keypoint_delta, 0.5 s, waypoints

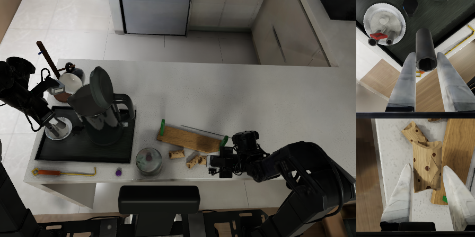R 186 793 267, -52 80 30, 2 -34 94, 34. L -352 672 352, 17 98 10, 76 -7 -64, 23. Camera 871, 8 87 48, 100 -9 0

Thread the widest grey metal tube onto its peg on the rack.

R524512506517508498517515490 L489527545462506506479499494
